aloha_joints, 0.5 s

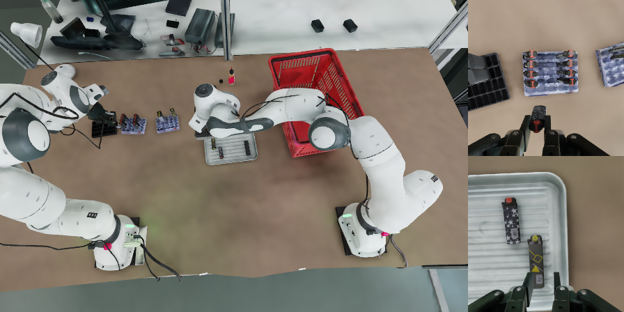R joints 32 66 40 -61 -38 117 -113, 432 117 49, -2 4 -100, -7 100 4, 29. L joints -8 4 15 -141 -22 145 32, 483 568 128, 6 -20 -98, -11 -97 20, 20. Camera -175 15 1166, 41 -1 -91, -5 -100 -1
[-0.132, 0.065, 0.253, -2.465, -0.380, 2.526, 0.555, 0.23, 0.566, 1.153, 0.690, -1.070, -0.668, 2.033, -1.975, 0.33]

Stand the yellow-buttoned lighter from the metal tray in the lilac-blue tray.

[-0.129, 0.163, 0.243, -2.421, -0.413, 2.583, 0.579, 0.00, 0.589, 1.198, 0.668, -1.009, -0.692, 2.003, -1.994, 0.33]
